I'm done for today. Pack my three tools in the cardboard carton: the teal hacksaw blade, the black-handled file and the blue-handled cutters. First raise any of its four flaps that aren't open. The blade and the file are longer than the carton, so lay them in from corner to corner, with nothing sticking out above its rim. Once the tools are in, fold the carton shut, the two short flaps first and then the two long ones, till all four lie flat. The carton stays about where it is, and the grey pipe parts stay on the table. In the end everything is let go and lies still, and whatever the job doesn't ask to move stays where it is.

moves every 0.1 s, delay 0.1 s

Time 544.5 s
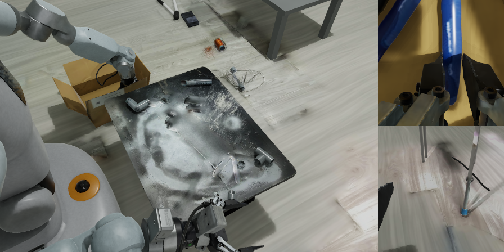C551 R540661308594526523524499403092e391644243 L427770509497598519599500516015e380630455

L500500500500500500515
L500500500500500500515
L500500500500500500513
L500500500500500500506
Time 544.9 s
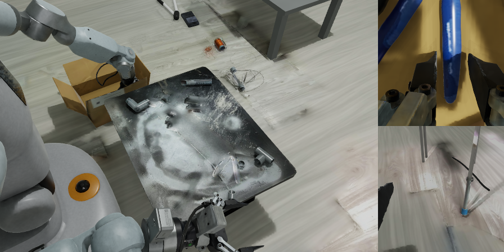C551 R540661308594526523524499403092e391644243 L427770509497598519599499516028e380630455

hold
hold
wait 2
L499484500
L499468500
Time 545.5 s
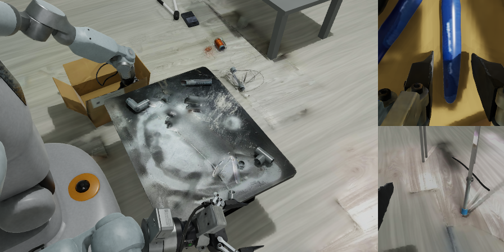C551 R540661308594526523524499403092e391644243 L426768508496598519599500516029e377628456

L504453501
L508448496e465478514
L508440495e463478511
L507436495
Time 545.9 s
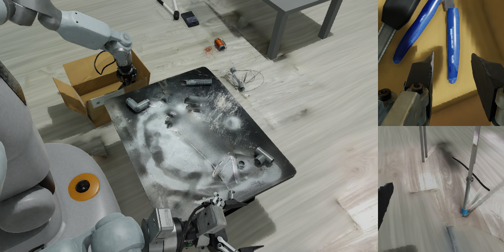C551 R540661308594526523524499403092e391644243 L425747509496598519599501517029e365618462

L507439496
L507445496
L505458497e482489502
L504466499e486495500
